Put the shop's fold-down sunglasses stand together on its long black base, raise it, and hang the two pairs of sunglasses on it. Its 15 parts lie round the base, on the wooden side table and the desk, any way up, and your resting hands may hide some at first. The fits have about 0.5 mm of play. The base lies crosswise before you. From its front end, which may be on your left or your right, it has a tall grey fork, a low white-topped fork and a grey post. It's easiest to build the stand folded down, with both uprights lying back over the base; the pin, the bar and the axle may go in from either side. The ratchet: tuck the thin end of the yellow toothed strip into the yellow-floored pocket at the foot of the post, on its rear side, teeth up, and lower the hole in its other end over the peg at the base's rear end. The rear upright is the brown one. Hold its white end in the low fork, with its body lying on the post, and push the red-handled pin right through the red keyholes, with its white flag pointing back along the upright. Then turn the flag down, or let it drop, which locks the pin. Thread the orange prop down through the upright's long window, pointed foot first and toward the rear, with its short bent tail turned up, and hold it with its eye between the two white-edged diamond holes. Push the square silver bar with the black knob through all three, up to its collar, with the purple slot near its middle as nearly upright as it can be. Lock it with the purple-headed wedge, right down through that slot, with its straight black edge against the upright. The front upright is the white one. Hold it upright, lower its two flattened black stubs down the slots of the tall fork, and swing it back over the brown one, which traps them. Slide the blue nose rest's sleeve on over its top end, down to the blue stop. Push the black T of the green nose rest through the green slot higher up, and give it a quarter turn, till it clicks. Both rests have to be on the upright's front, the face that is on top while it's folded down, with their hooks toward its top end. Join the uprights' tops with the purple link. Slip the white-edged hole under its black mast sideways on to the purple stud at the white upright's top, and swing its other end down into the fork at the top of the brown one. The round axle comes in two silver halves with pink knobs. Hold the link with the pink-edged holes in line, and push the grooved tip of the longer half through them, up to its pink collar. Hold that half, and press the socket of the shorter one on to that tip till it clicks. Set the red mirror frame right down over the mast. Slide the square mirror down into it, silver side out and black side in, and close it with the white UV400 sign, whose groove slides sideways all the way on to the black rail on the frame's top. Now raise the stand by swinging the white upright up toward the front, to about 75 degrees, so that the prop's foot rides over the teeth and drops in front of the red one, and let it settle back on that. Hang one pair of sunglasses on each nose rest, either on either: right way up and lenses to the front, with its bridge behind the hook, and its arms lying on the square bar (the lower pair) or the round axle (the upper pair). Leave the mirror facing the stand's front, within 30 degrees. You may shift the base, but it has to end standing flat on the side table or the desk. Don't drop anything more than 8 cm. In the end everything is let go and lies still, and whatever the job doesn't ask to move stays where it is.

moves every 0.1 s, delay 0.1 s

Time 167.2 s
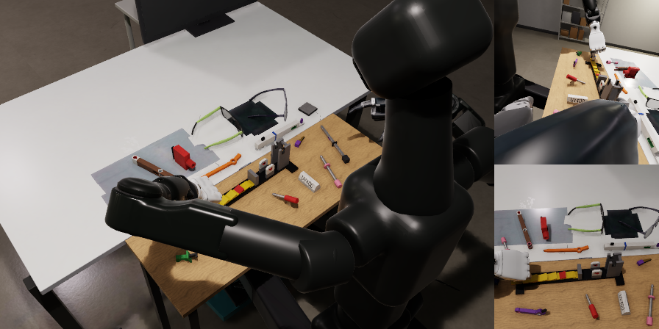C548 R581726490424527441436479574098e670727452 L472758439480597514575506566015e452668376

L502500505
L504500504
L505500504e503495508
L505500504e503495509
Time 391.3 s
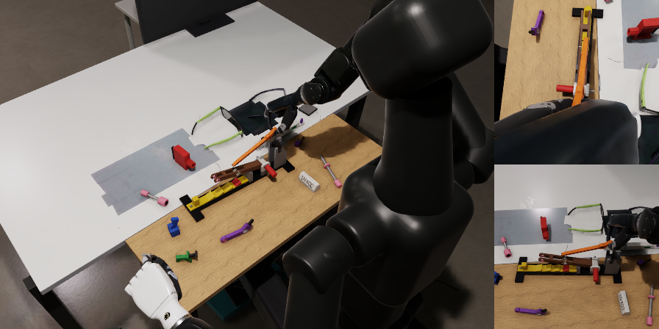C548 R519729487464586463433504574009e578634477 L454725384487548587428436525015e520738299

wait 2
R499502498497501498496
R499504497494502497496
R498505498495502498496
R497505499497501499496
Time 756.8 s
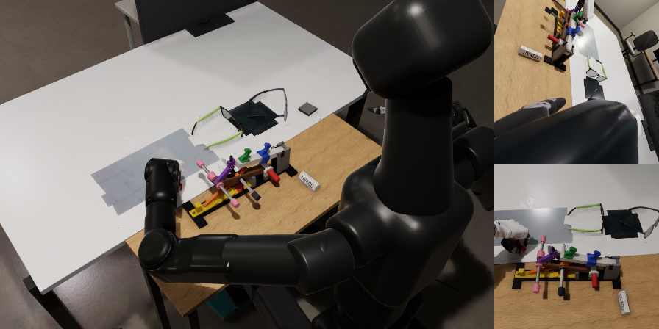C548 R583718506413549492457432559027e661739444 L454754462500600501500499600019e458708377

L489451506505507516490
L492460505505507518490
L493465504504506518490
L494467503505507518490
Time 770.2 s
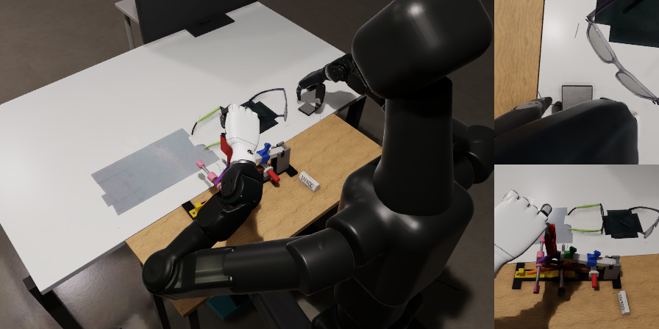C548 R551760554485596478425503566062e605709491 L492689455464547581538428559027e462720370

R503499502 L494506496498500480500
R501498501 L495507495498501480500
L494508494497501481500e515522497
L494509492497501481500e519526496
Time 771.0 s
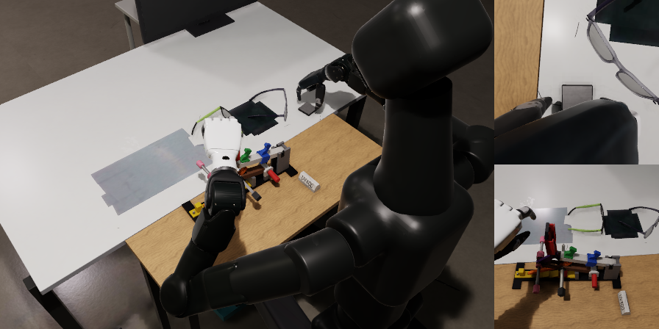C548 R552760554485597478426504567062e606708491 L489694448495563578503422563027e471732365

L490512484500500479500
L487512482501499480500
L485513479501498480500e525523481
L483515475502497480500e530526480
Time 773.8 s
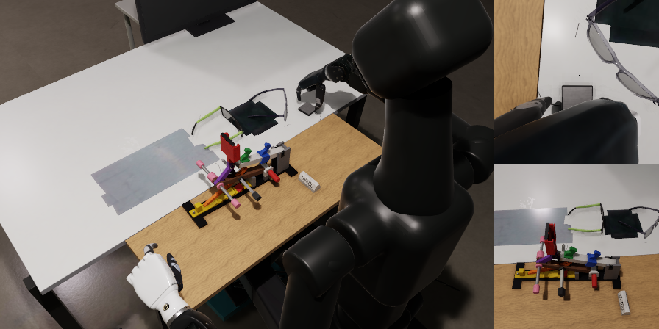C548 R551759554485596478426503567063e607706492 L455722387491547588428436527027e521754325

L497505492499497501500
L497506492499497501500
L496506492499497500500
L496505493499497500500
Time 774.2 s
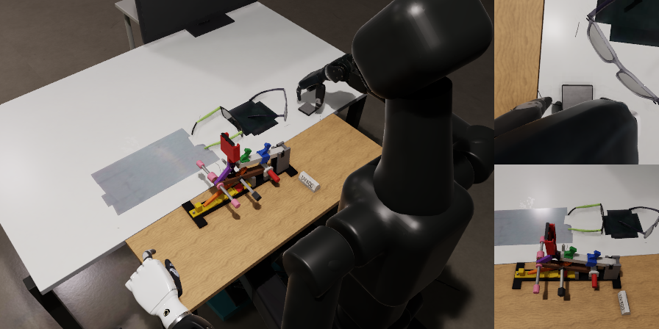C548 R552760554485597478426504567063e607706492 L454724385488548587428436526027e523754324

L498503496
L499502498
hold
hold
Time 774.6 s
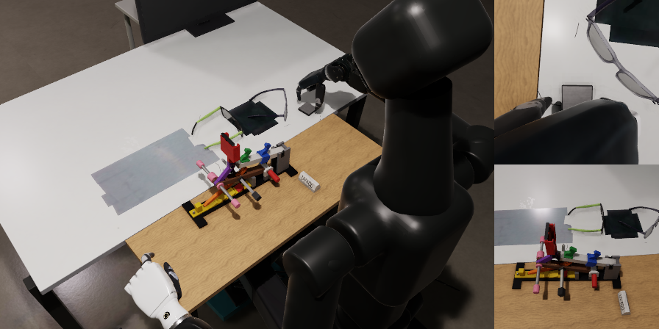C548 R552760554485596478426503567063e607705492 L454725384487548587428435525028e524754324

hold
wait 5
R499506499499501500500
R499511499
R499513498499502500500
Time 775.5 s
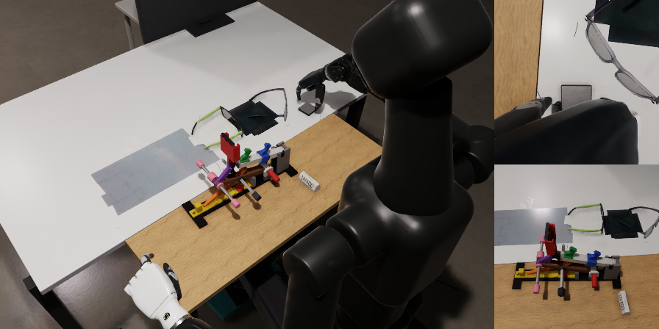C548 R551761555484596479426503568063e607706492 L453725384487548587428435525028e524754324

R498511497
R499510497
R500511497
R500511497
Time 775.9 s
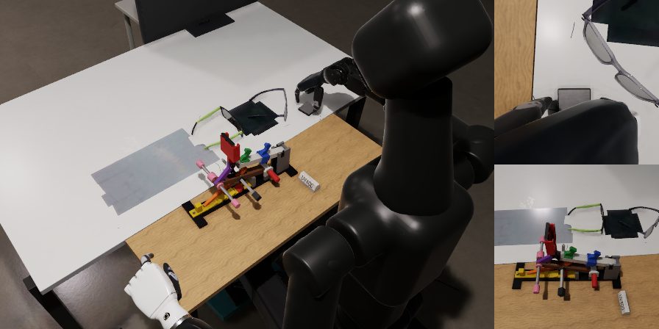C548 R550763554483596479427502568063e605707491 L453725384487548587428435525028e524754324

R499512497
R500510497
R500507497
R500504498
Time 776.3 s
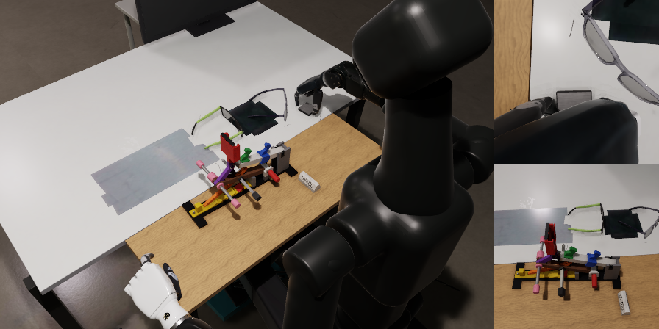C548 R550765554483596478428503569063e605708491 L453725384487548587428435525028e524754324

R500503498
R501503498
R501503499
R501503499
hold
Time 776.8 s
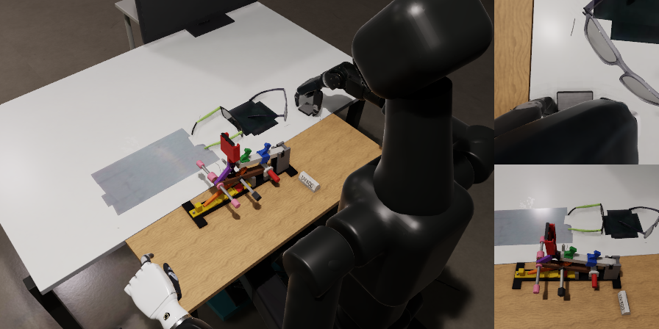C548 R550766554483596478427503569063e605708491 L453725384487548587428435525028e524754324

hold
R500501499500501500460
R500501499500501500460
R501502499500500499460
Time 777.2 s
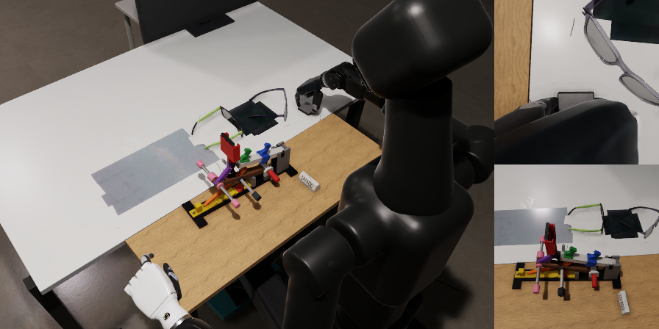C548 R550766554483596479427503569047e605708491 L453725384487548587428435525028e524754324

R501501500499500500460
R500500500500500500460
hold
hold
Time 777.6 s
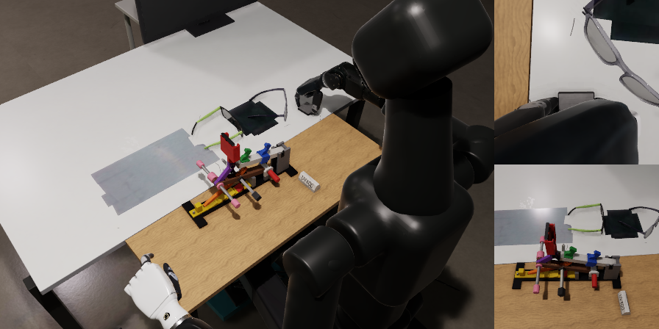C548 R550766554483596479427503569047e605708491 L453725384487548587428435525028e524754324

hold
hold
R500479500
R500458500
R500464504
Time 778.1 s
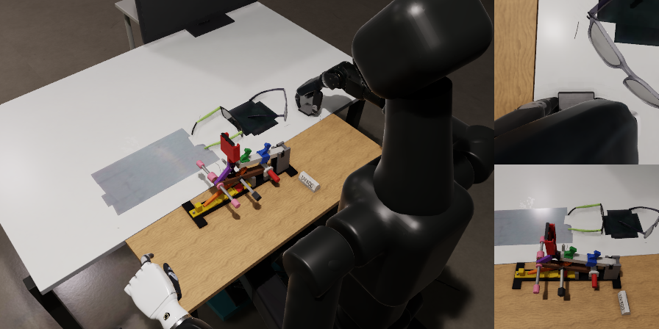C548 R551760552486596477427505568047e606707491 L453725384487548587428435525028e524754324

R499478508502501502490
R499492504
R498496501
R498496501
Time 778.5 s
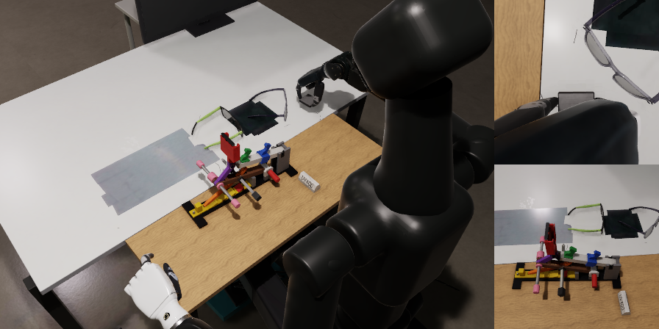C548 R551757553484596478428504569047e608705492 L453725384487548587428435525028e524754324

R499496501
R499497501
R499498501
R499498501
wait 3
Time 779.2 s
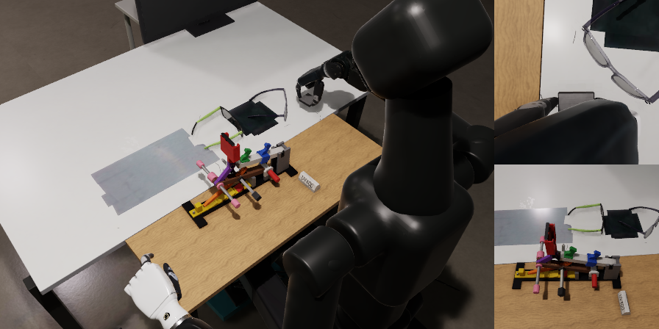C548 R550756553484596478428504569047e608705493 L453725384487548587428435525028e524754324

hold
R495497499500499502490e500500500
R481487497501498507490e499498501
R463473493502496514490e498496501
R446457488503494521490e496493502
R436445480503492526490e495491503
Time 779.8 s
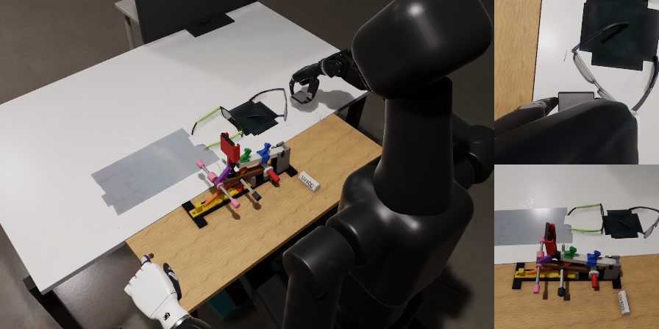C548 R534744549463590477425486565047e607703493 L453725384487548587428435525028e524754324

R432435472502492528490e494489503
R434428464499491530490e493487503
R438423457497491530490e492486503
R447424452495491528490e492486503
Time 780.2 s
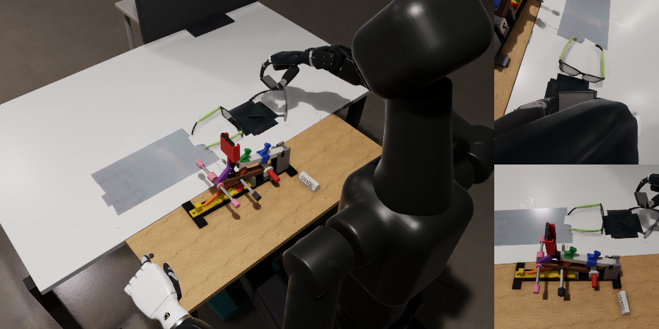C548 R507716534431565468432457559047e604699494 L453725384487548587428435525028e524754324

R456427449493491526490e492486503
R465434449492492523490e493487502
R473444452491493519490e493488502
R480454456491493515490e494489502
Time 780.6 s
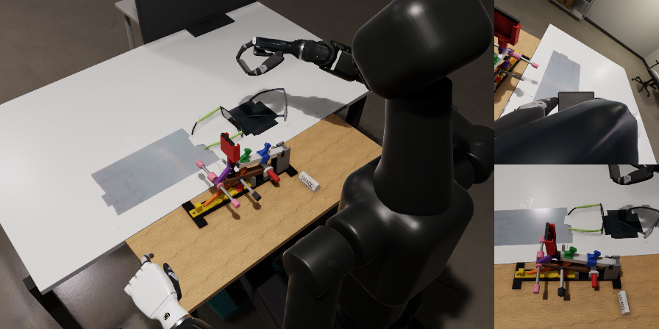C548 R494691514419535453441445560047e602694495 L453725384487548587428435525028e524754324

R486465464492495511490e495490501
R491475473494496507490e496492501
R495486483497497504490e498495501
R498494493e499498500
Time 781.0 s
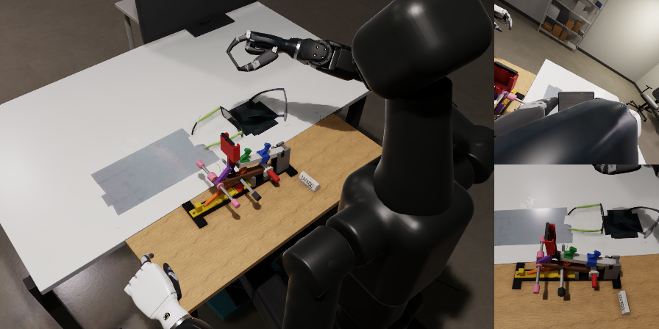C548 R490682505419524447444445561047e601692495 L453725384487548587428435525028e524754324

R500499498
hold
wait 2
R499499496499500501490e499500500
R496497487495499503490e498502499
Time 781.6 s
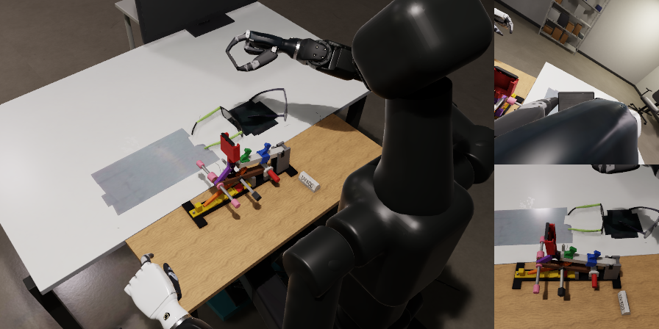C548 R490681504418521446444445562047e600692495 L453725384487548587428435525028e524754324

R494497474490497505490e497505498
R492497463485495507490e495507498
R492502455480495506490e494509497
R494508451477495504490e494511496
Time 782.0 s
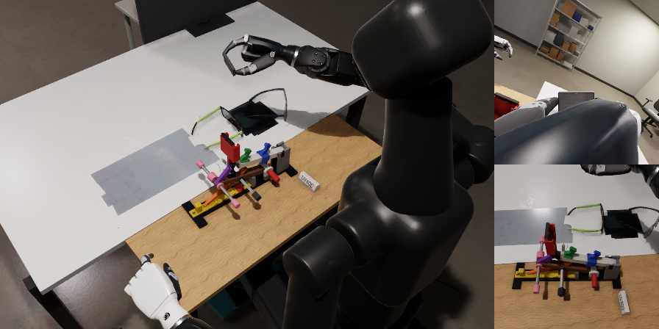C548 R488678492419502441447453571047e599693495 L453725384487548587428435525028e524754324

R496514449476496501490e493512496
R498520450476496497490e493513495
R501526452477496494490e493513495
R504528457480497492490e495511495
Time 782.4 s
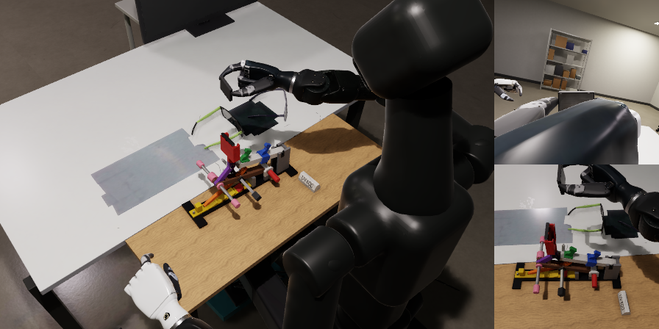C548 R487684473422483440443482580047e597697493 L453725384487548587428435525028e524754324

R506528462484498491490e496510496
R506523470488498492490e496508497
R504515480493498495490e498505498
R502507491498499498490e499502499
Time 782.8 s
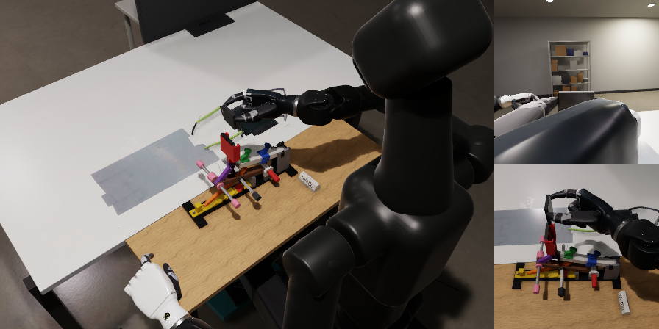C548 R489693462421480442441502580047e596700492 L453725384487548587428435525028e524754324

R501502498
R500501500
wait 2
R500504500
R500507500
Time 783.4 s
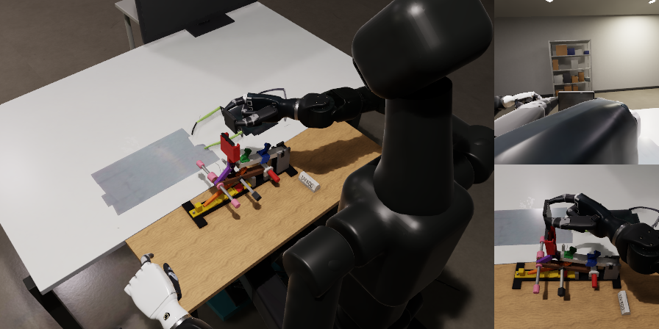C548 R489694461421481442440503580047e595700492 L453725384487548587428435525028e524754324

R500509500e501491503
R499509500e500487504
R499507502
R500504503
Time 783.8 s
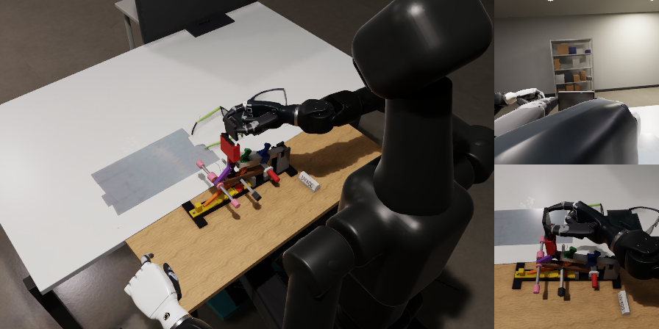C548 R489698460421481441440503580047e596699492 L453725384487548587428435525028e524754324

R500502502
Re500492502
Re499492502
R499498502
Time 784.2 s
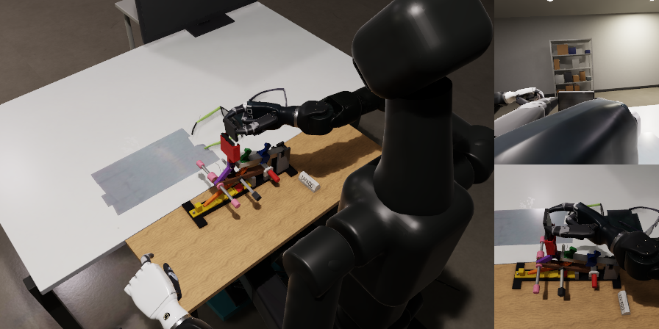C548 R490699460422481441439503579047e596698493 L453725384487548587428435525028e524754324

R499497502
R500498502
hold
hold
hold
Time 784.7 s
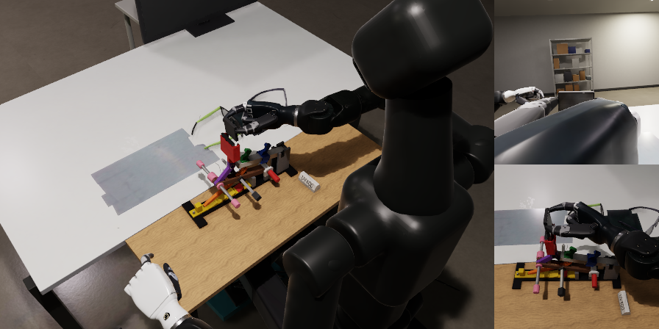C548 R489699460421481441440503580047e596697493 L453725384487548587428435525028e524754324

hold
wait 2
R500503501
R500506502500499499490
R500509501
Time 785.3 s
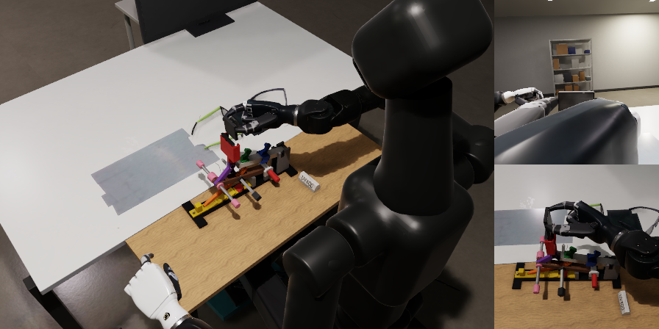C548 R489699461421481441440503580047e596696493 L453725384487548587428435525028e524754324

R500510500e500496501
R500509498e499495501
R500506499
R500502500
